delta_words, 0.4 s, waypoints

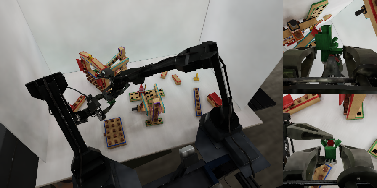R -166 679 555, -42 88 24, 68 13 72, 37. L -175 695 550, 70 16 69, -57 -46 68, 50. Camera 828, -1 76 65, 100 1 0

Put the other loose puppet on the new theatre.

R right 2 down 3 away 1 tipaway 0 open 1 L right 1 tipaway 0 close 41
